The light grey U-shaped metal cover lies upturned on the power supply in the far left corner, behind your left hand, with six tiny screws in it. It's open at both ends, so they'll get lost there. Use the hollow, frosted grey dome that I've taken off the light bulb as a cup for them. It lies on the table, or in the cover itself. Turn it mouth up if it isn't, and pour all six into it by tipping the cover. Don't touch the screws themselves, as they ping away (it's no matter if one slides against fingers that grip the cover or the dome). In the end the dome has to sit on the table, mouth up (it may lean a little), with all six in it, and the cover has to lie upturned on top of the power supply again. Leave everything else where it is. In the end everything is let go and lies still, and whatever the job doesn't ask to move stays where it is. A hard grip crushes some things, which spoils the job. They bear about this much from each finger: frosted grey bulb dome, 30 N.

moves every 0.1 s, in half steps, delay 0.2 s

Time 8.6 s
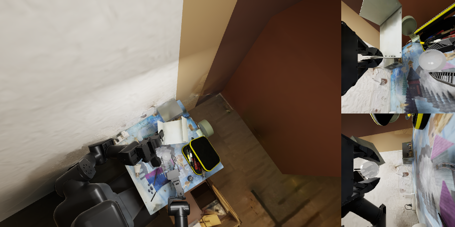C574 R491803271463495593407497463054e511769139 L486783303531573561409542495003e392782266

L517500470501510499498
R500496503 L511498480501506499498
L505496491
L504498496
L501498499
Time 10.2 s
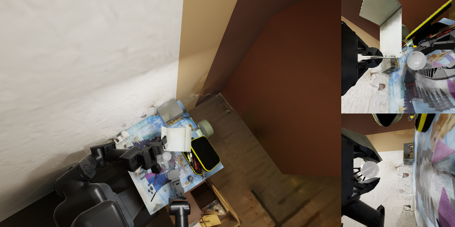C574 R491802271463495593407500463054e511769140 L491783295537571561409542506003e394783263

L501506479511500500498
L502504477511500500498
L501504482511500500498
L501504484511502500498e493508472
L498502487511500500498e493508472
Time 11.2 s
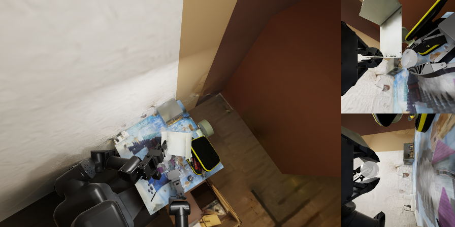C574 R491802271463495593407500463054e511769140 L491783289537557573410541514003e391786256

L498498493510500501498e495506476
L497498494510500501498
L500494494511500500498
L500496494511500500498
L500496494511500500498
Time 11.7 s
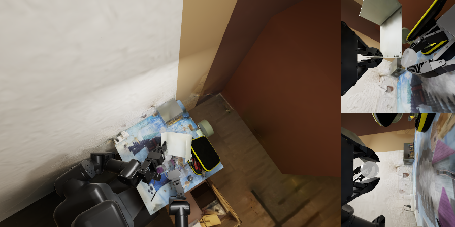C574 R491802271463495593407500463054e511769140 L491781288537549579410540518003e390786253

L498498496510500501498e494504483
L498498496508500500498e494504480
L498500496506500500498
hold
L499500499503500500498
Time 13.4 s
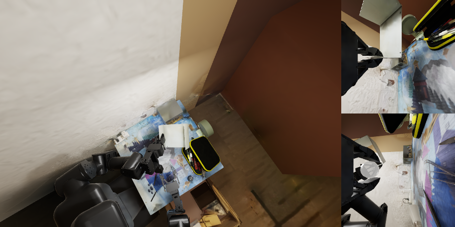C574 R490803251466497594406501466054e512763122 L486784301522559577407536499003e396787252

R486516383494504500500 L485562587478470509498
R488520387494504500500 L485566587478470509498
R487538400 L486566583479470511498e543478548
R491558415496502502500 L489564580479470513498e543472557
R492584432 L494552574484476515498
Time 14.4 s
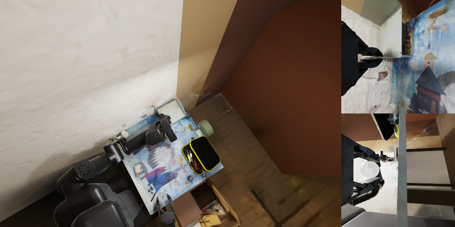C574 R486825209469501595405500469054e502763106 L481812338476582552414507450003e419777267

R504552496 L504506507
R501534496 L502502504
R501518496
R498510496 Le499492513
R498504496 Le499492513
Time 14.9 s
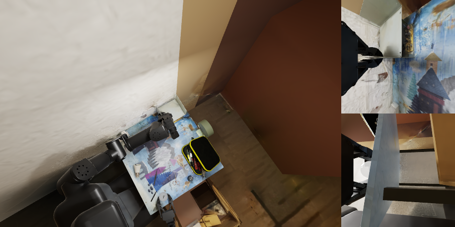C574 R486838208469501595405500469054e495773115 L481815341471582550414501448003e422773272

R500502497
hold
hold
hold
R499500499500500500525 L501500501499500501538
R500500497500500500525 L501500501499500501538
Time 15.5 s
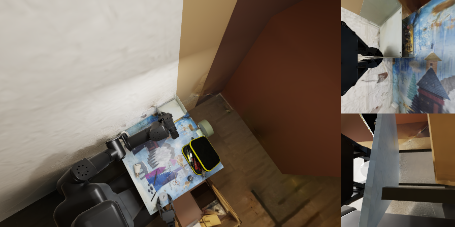C574 R486839208469502595405500469054e494774115 L481815341471582550414501449003e422773273

R504498484500500500520 L504492493501502499531
R507496471499500499508 L507484484504504496513
R515490451 L515468473507508490500
R519482438 L520456461507512484500
R516468441 L521444451511516483500
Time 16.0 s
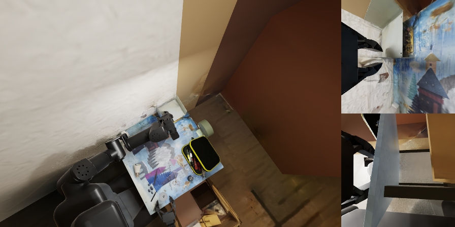C574 R487838204470502595405500470078e494772113 L483811339474581552413504450039e421774271

R510454452e514454444 L518440446515518481500
R507448466e512452446 L517446447514516483500
R506448476 L514454456512516484500
R505460486 L509468470510512490500
R504476490 L504482481505506494500e479502511
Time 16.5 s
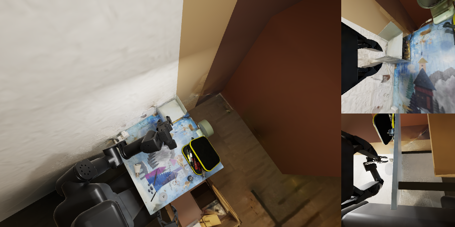C574 R491828192469502595405500469078e498763102 L488797327494577563409523464040e416780262

R500490494 L503494491e486498515
hold
hold
hold
hold
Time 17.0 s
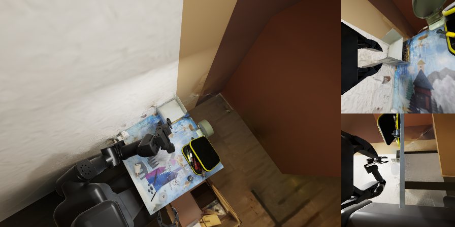C574 R492823191469502595405500469078e500758098 L488793324500575566409528469040e412781262

hold
hold
hold
hold
hold
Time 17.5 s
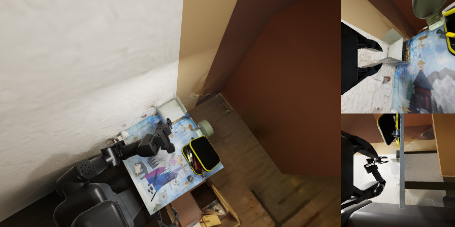C574 R492823190469502595405500469078e500758098 L489793324500575566409528469040e412781263

hold
hold
hold
hold
hold
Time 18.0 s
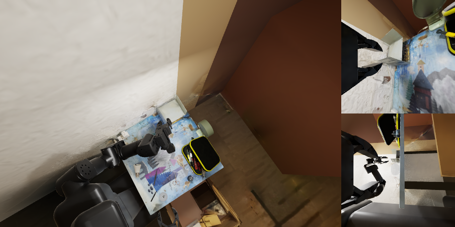C574 R492823190469502595405500469078e500758098 L489793324500575566409528469040e412781263

done
